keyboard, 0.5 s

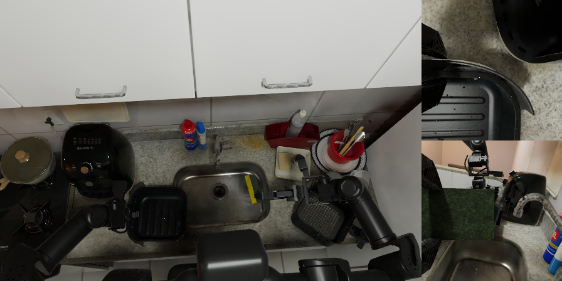R 166 1142 291, -93 38 0, 37 91 21, 65. L -341 1322 263, -1 98 21, 100 0 2, 29. Camera 1377, 0 91 42, 100 0 0

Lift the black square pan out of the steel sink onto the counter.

R> x11 L> r2 z32
